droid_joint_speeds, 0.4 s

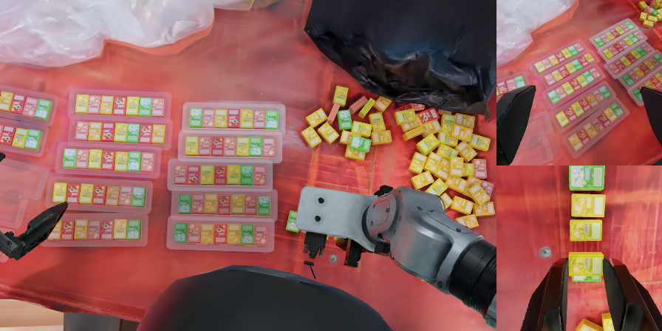R joints -66 -37 83 5 22 41 35, 224 -63 28, -3 24 -97, 100 6 -1, 23. L joints 18 18 57 -39 -4 46 -78, 152 276 180, 74 -32 -59, -35 -93 5, 82. Camera 103 27 799, 21 6 -98, 29 -96 0

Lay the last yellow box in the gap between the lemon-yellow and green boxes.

[0.01, 0.00, 0.00, -0.02, 0.00, 0.02, -0.02, 0.83, 0.00, 0.00, 0.00, 0.00, 0.00, 0.00, 0.00, 0.00]
